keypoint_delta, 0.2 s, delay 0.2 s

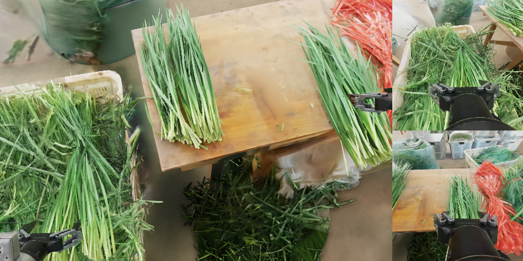R 394 694 418, -11 76 64, 98 0 18, 87. L -324 840 155, -1 79 62, 100 0 2, 103. Camera 820, 0 91 42, 100 0 0

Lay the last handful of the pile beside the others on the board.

R493566531496500500505501501 L500500500504500500495500500
